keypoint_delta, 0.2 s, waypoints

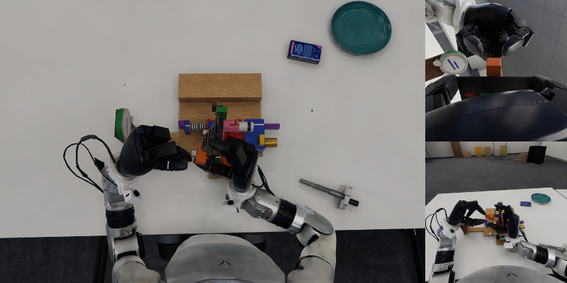R -15 608 113, -91 -25 33, 32 -93 19, 83, tips -23 33 119, -27 131 119, -53 46 56. L -52 595 97, 94 33 0, 32 -93 20, 26, tips 8 66 124, 13 107 122, 51 52 62. Camera 832, 0 98 22, 100 0 0

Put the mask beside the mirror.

R500500500505487503495513497i500500500 L506500502501496500497507498t500500500i500500500
